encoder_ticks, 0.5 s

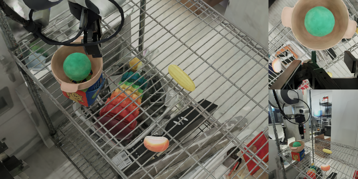R joints 29 32 -16 -104 9 136 48, 645 154 180, 4 -3 -100, 63 78 1, 55. Camera 374 -280 842, 33 38 -86, 75 -66 0
2375,2407,1865,867,2145,3598,2597,55

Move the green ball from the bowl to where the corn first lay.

2374,2320,1904,765,2127,3597,2450,54
